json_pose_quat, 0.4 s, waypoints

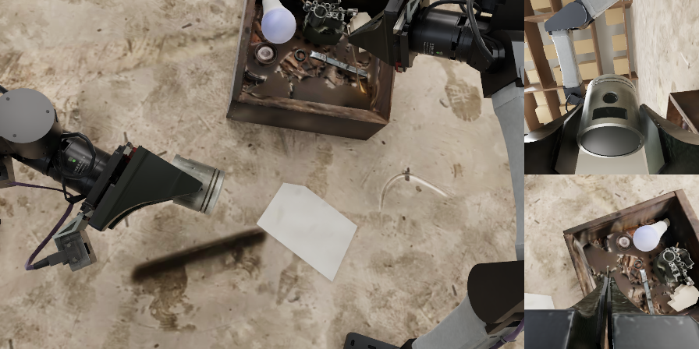R 418 -122 258, 14 86 -50, 98 -18 -3, 1. L 126 29 276, -17 -98 -6, 13 3 -99, 57. Camera 11 3 866, 27 -9 -96, 30 -94 17
{"right": {"position": [0.418, -0.122, 0.258], "rotation": [0.329, -0.669, -0.548, -0.378], "gripper": 0.001}, "left": {"position": [0.126, 0.029, 0.276], "rotation": [0.014, -0.106, -0.719, 0.687], "gripper": 0.057}}

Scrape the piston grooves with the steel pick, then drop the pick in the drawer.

{"right": {"position": [0.438, -0.128, 0.191], "rotation": [0.236, -0.720, -0.580, -0.299], "gripper": 0.000}, "left": {"rotation": [0.014, -0.105, -0.719, 0.687], "gripper": 0.015}}
